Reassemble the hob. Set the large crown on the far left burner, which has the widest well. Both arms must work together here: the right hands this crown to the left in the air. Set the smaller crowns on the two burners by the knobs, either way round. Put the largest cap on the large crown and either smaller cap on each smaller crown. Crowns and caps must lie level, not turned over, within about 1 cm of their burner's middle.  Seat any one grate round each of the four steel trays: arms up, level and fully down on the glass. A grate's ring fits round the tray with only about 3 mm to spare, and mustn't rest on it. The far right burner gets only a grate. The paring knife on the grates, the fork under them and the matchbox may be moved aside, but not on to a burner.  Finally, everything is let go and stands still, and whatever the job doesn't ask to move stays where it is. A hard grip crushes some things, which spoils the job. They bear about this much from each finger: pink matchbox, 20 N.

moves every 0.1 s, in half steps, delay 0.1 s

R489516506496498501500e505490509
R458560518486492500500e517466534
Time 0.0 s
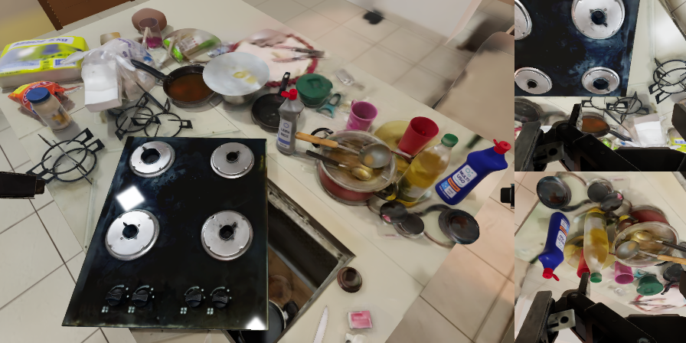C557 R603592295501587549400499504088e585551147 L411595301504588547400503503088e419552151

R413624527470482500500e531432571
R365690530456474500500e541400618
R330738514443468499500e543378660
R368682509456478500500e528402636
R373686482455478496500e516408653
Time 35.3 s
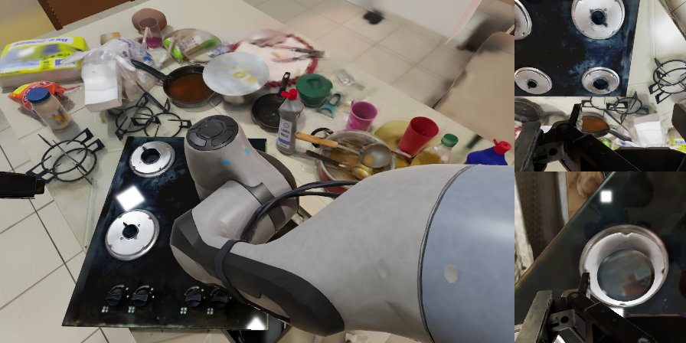C557 R489658306500600499428500430088e561533232 L411595301504588547400503503088e419552151

R496504502
R496504502
R496504502
R496504502
R498504502
R507506507498502500500e499502506
R537514519494510501500e504502512
R582524538486522502500e513504521
R634536553476534505500e524504531
R686544563469544508500e537504540
R725550560462554515500e550506544
R748550547458564522500e560506547
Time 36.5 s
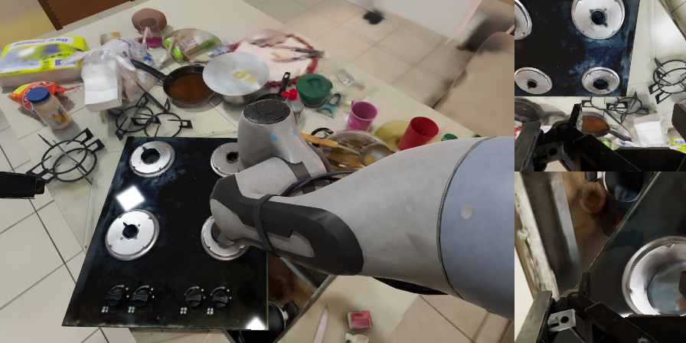C557 R513664316494599487415488449088e566533237 L411595301504588547400503503088e419552151

R760546529460574531500e572506543
R762540513465582541500e582506538
R760532499472588550500e591504531
R754522487483592557500e598504522
R749512480498596559500e602504511
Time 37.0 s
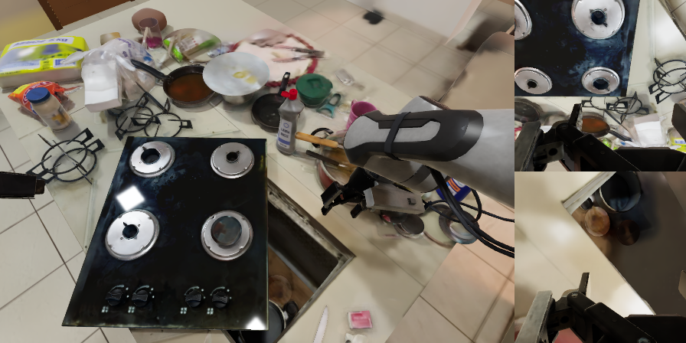C557 R566672321457588480410457505088e582534244 L411595301504588547400503503088e419552151

R743502475509598557500e605504499
R740492471521600552500e603504487
R736484466532600544500e598502475
R733478458539598535500e589502468
R725474449542594525500e580502461
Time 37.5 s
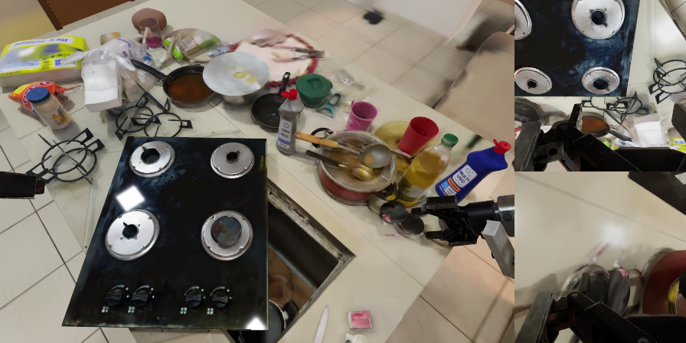C557 R616673315434569532448429547088e601535242 L411595301504588547400503503088e419552151

R712472440542586515500e570502461
R689472435539576507500e557502460
R659474437533564502500e546502466
R622478448526550501500e533502474
R579482468520532499500e520502483
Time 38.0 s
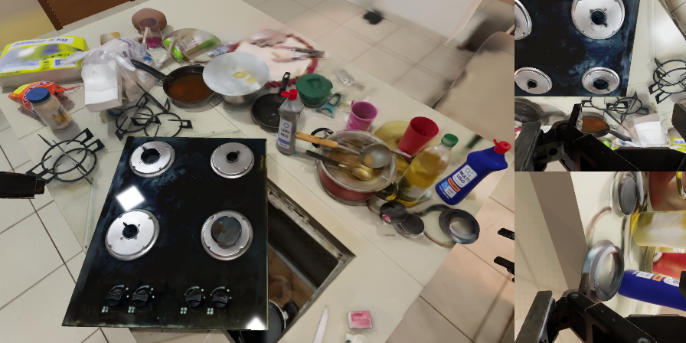C557 R655669301460554574477416549088e613536236 L411595301504588547400503503088e419552151

R537486487512516500500e509502493
R510490503508506501500
R497492508
R495494509
R495494509
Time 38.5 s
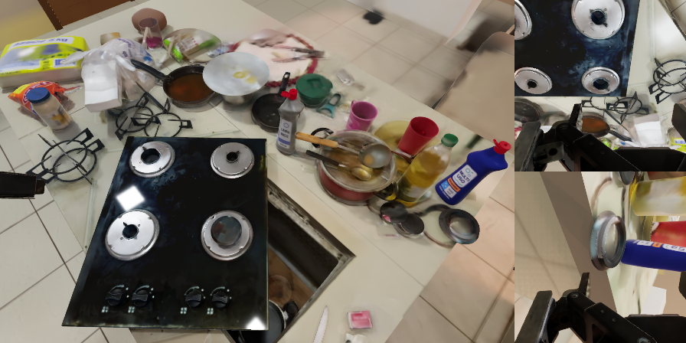C557 R660668299466551579480414548088e615536234 L411595301504588547400503503088e419552151

R495494509
R495496507
R496498502
hold
hold
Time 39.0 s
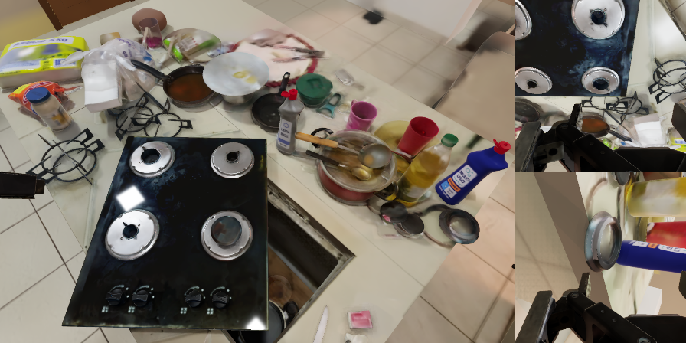C557 R659667300466549580481413545088e615536234 L411595301504588547400503503088e419552151

hold
hold
hold
R501512506506494503495
R503522510513490508495
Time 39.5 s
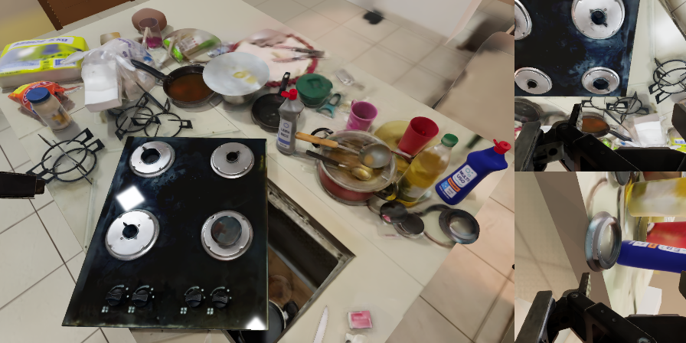C557 R659667300465549580480413545088e617538236 L411595301504588547400503503088e419552151

R508542517522484513487
R521562521529480518492
R527580525531476522484
R528590529533472524491
R526594531536472526483
